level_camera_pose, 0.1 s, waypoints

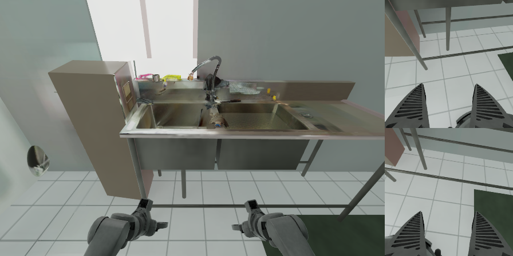R 266 803 424, 0 87 49, 99 -8 14, 114. L -179 782 424, 12 85 52, 98 -2 -18, 112. Base. Camera 475, 0 50 86, 100 -1 0
R566701356500587549599492514114 L455696356512585552598498482112 B500500500

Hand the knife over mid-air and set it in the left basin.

R568687366500588548593483532106 L458679360520585549594498465104
